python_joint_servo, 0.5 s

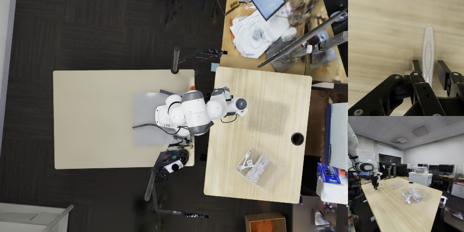R joints 20 -3 -11 -163 0 161 8, 361 61 13, 1 0 -100, -5 100 0, 28. Camera -66 0 2023, 2 0 -100, 100 -2 2
arm.servo_j([0.352, -0.058, -0.185, -2.839, 0.005, 2.803, 0.133])
arm.gripper.move(0.028)

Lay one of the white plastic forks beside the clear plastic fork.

arm.servo_j([0.357, -0.068, -0.187, -2.846, 0.009, 2.796, 0.135])
arm.gripper.move(0.027)
